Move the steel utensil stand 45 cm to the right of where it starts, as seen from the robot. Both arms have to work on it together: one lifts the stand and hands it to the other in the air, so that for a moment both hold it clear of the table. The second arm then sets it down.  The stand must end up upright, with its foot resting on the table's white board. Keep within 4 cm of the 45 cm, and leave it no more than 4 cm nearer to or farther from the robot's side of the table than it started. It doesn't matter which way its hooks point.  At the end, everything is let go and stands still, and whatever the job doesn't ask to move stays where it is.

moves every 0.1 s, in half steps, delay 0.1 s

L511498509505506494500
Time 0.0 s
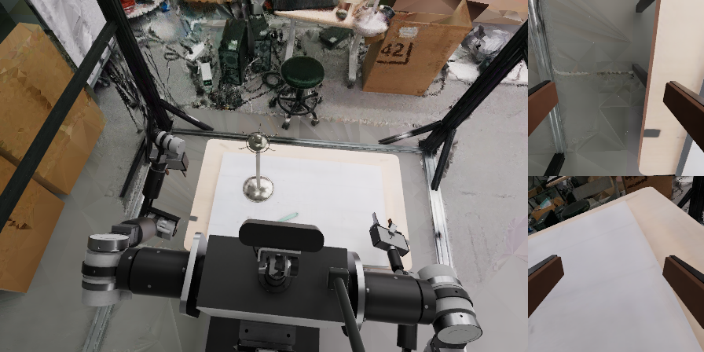C563 R634823365507540591592532479075e622798212 L405816409501600500599499489074e390794346

L524498517510510490500
L539496524516516484500
L549492532521522478500
L555486530523524477500
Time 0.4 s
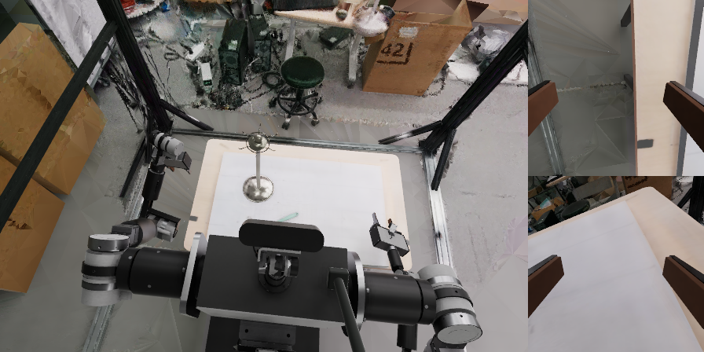C563 R634823365507540591592532479075e622798212 L415814415517598514596487474074e390796343

L562482530523524474500
L565478528525524473500
L566474525526526475500
L564470519525526476500e524514481
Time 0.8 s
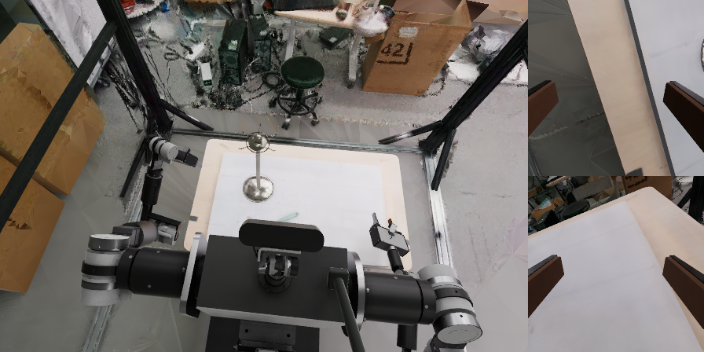C563 R634823365507540591592532479075e622798212 L429808422540588527585477452074e392799340

L565466516525526473500e528514481
L566462511525526473500
L564460505525524473500
L562460501525524473500
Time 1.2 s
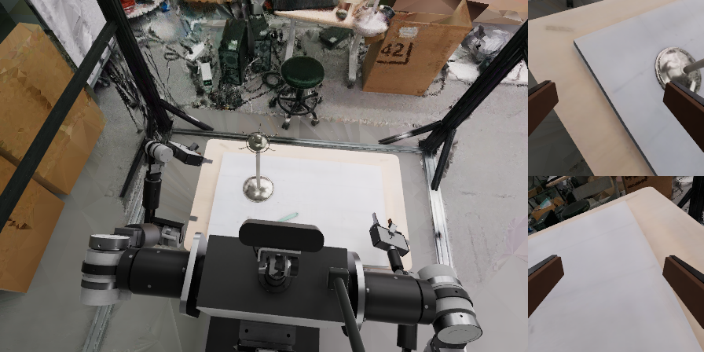C563 R634823365507540591592532479075e622798212 L444800424562571533567472432074e396801336

L561458497526526475500
L559454491526526475500
L554456487523526474500
L554454483525526473500
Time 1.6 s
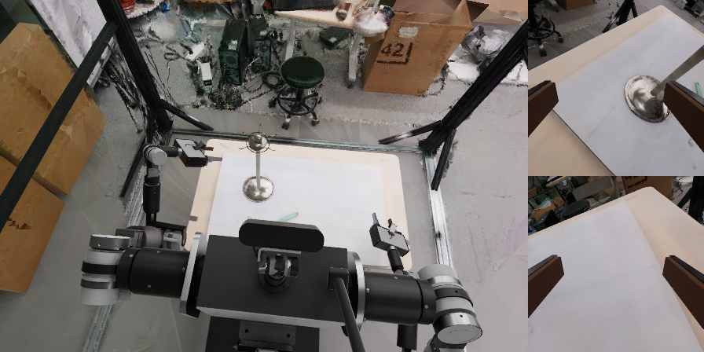C563 R634823365507540591592532479075e622798212 L455790422579552531549475416074e398803333

L551456479525524476500e527506486
L550456473523524474500e527506486
L547456470525526473500
L542462466526526475500
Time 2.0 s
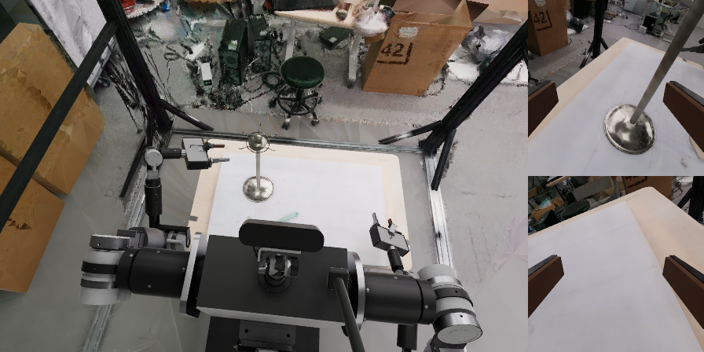C563 R634823365507540591592532479075e622798212 L466780417593530522527486405074e402804330

L540464463525526473500
L531476467521522478500
L527482472516518481500
L530492487508508490500
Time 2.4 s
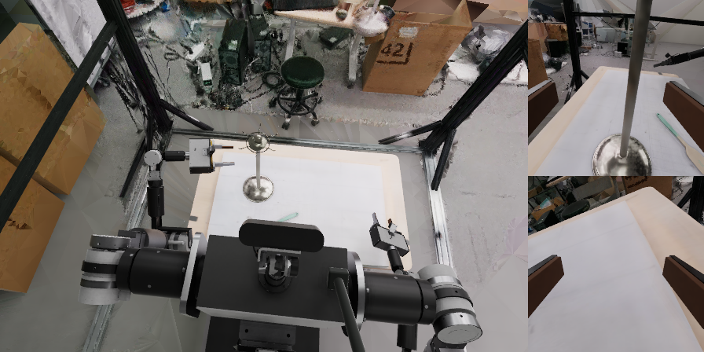C563 R634823365507540591592532479075e622798212 L474774409599510508508499400074e405804329

L532500500
L519500499
L504500499e491500501
Le488500501
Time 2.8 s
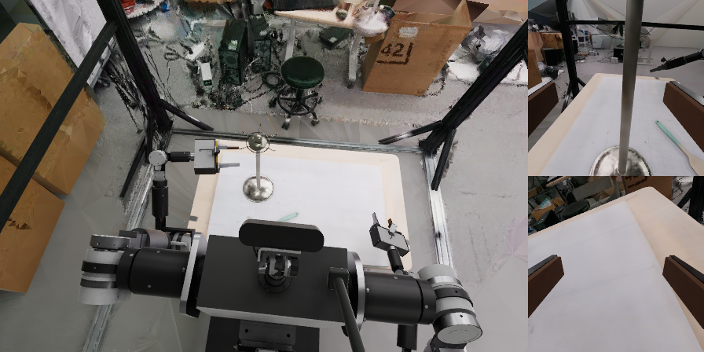C563 R634823365507540591592532479075e622798212 L478774409599509508508500400074e407805328

hold
hold
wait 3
L517502493
L534504486
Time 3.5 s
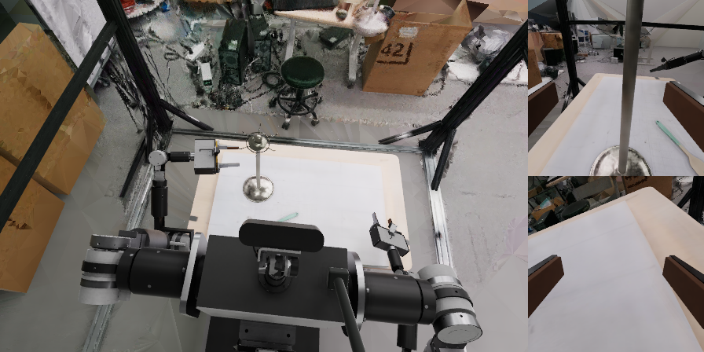C563 R634823365507540591592532479075e622798212 L479774409599509508508500400074e407805327

L556506483
L572506482e523506484
L573506486e513504491
L568508492
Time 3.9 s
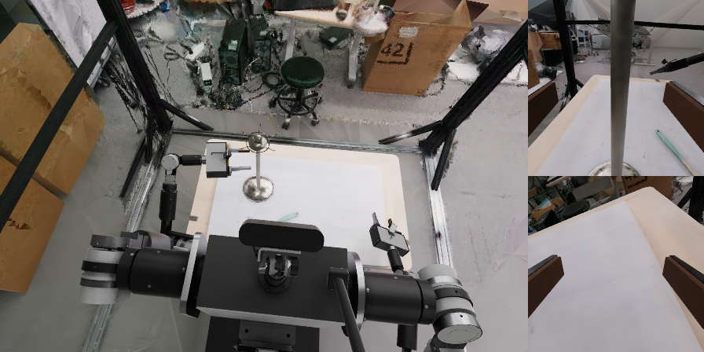C563 R634823365507540591592532479075e622798212 L493776406599509509509500400074e412806325

L550504499
L534502501e488500508
L514502500e476502507
L502504499
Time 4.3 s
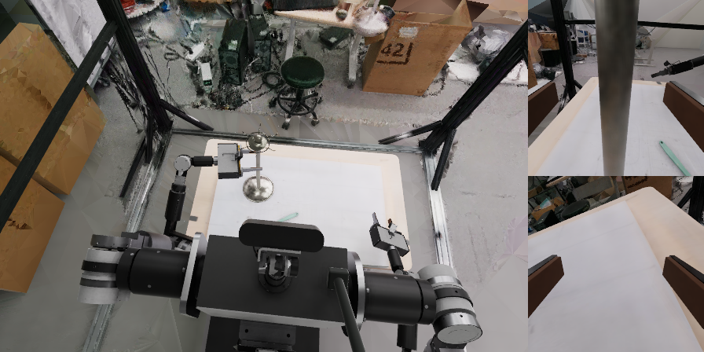C563 R634823365507540591592532479075e622798212 L501776406599509508508500400074e413806325

hold
hold
hold
R487486509502494499500 L501500497500500500460
R475474517505490497500 L501500494500500500460
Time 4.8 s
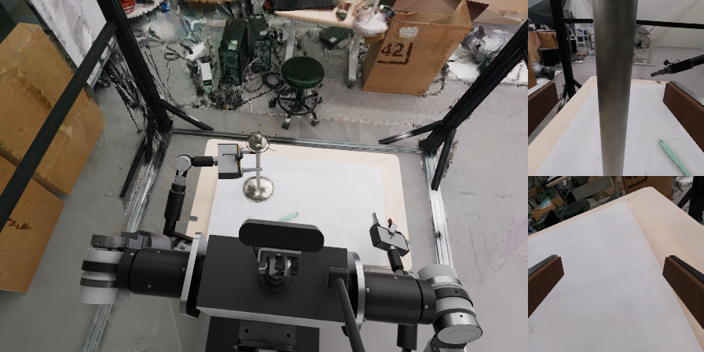C563 R633822366506540591593532480075e624798213 L501776406599509508508500400053e411806325

R459458528509484496500 L501500497500500500460e473502504
R446448535511478495500 L500500500500500500461e467500508
R436442537513474494500 L499502498501500502477
R428438537513472494500 L499500498500500500483
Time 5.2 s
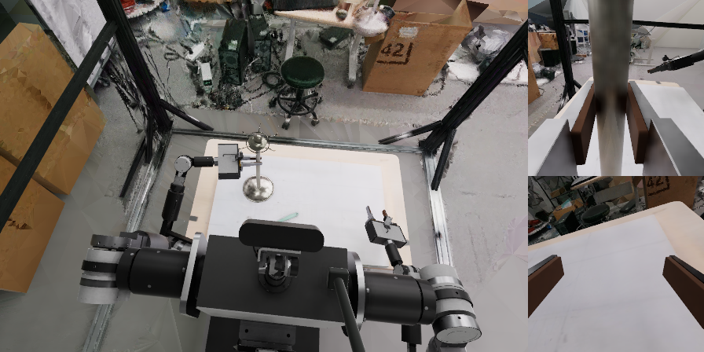C563 R619810374490532594596529500075e634801220 L501776405599509508508500400018e407806326

R427440536512472492500e541518552 L499500498500500500483
R423442536514472493500e535520558 L500502500500500500483e480500506
R419444534515472494500 L500486500e477496513
R418448530514472493500 L499470498
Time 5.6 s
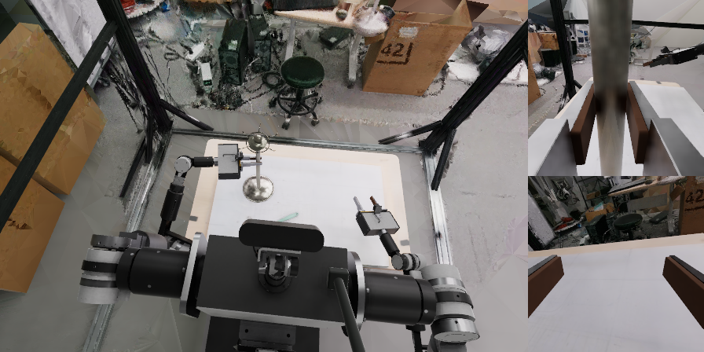C563 R604799380473524593595524521075e643804232 L501775405599509508508499400018e407806327

R416452529514470493500 L519450499
R413454529514470493500 L537440497
R410460528516468491500 L575454492
R407464528516468491500 L608472491e544484521
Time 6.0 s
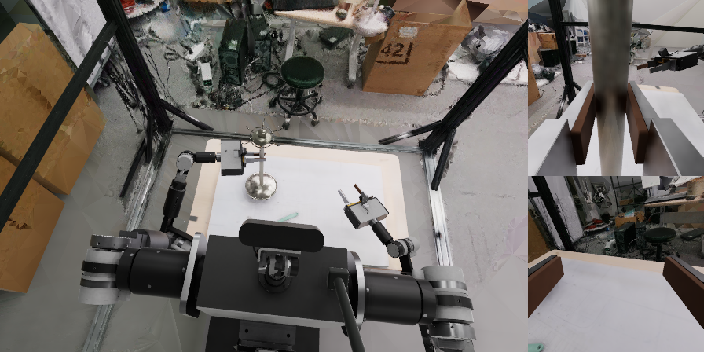C563 R584789386453516587588515545075e653806250 L510766405599510509509500400018e412803331

R406472529516466491500e543496609 L619484486e539484522
R406476529518464490500 L616496485
R410484535514470493500 L619496486
R415490542513476494500 L619496486e540478523
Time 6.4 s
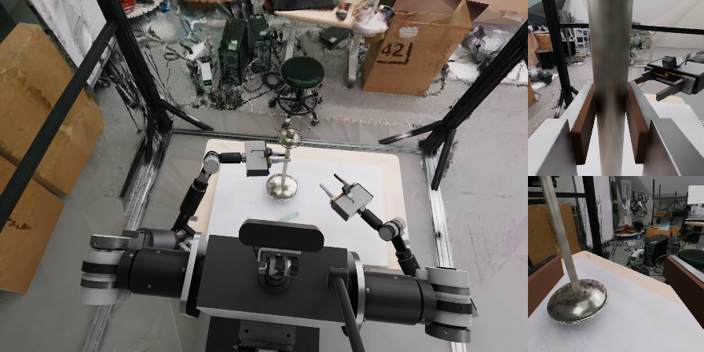C563 R564784393434510574575503566075e660805272 L535764402599510509509500400018e423800334

R429492544507488495500 L601498488e515478533
R442494547 L587502489
R461494534 L560500492
R473496524 L540498494e492484530
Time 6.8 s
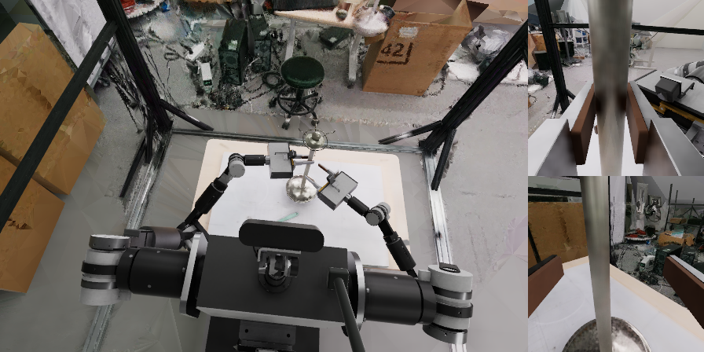C563 R551783402430509571571500570075e655806287 L554764400599510508508500400018e429796337

R486498512 L520498498e477490530
R497498502 L503504498
hold
hold
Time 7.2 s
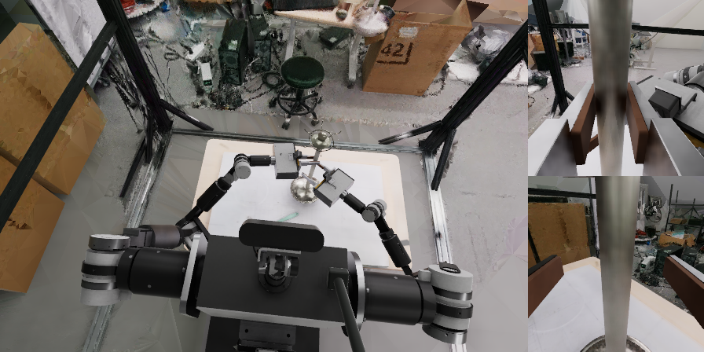C563 R550783404430509571571500570075e653806289 L557764400599509508508500400018e429795340

hold
hold
hold
hold
hold
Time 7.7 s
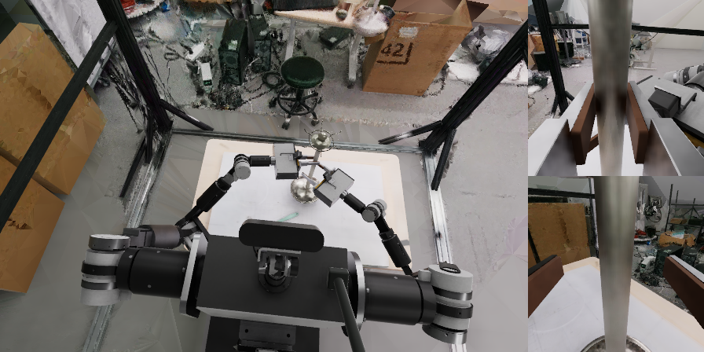C563 R550783404430509571571500570075e653806289 L557764400599509508508500400018e429795340

R501500502500500500475
R503500505500500500475
R502502503500500500460
R500500500500500500460
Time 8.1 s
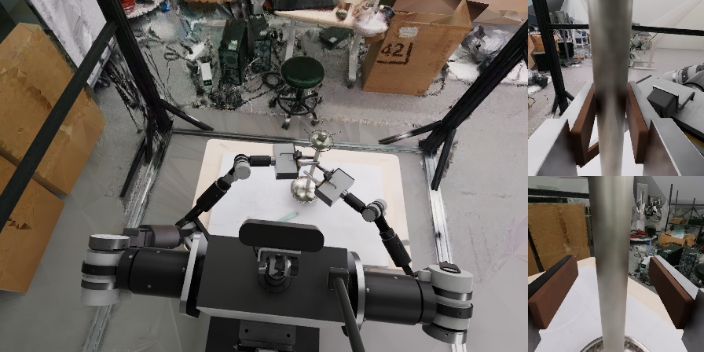C563 R550783404430509571571500570032e653806289 L557764400599509508508500400018e429795340

R502500499500500500468
R500500500500500500481
R500500500500500500483
R500500500500500500483
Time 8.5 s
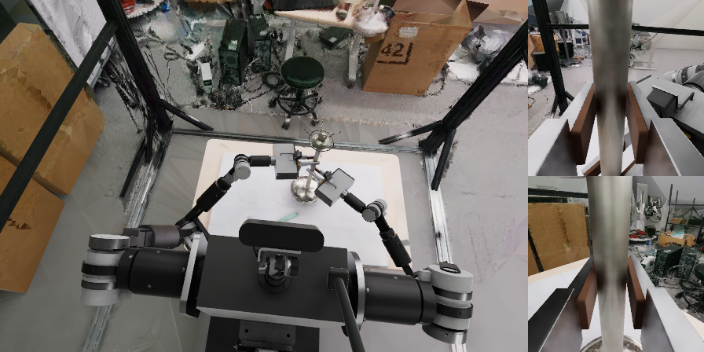C563 R550783404430509571571500570018e653806289 L557764400599509508508500400018e429795340

R500500500500500500483
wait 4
L500500500500500500528
L500500500500500500528
L500500500500500500516
hold
hold
